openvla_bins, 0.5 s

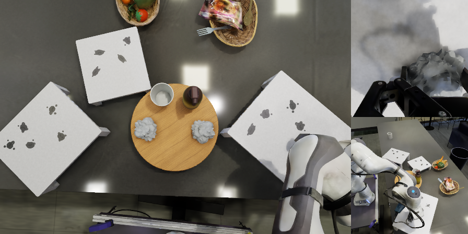R 397 105 730, 2 5 100, -74 -67 5, 76. Camera 899, -1 -8 -100

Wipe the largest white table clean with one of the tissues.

110 130 128 128 127 127 106
